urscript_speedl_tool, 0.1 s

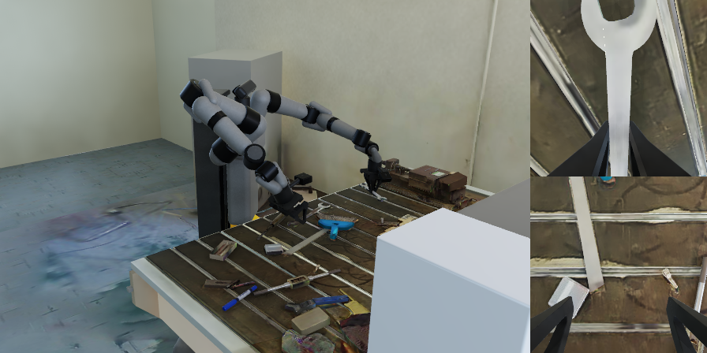R 95 667 1452, 38 87 32, 63 1 -78, 74. L 453 777 1958, 0 100 -1, -96 0 -29, 15. Base. Camera 822, 0 34 94, 100 0 0

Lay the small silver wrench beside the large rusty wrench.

speedl(in_tool([0.000, 0.000, 0.000, 0.00, 0.00, 0.00]), a=5) # right
rq_move(44) # right
speedl(in_tool([0.002, -0.002, -0.012, 0.00, 0.00, 0.00]), a=5) # left
rq_move(255) # left
set_base([0.000, 0.000, 0.00])
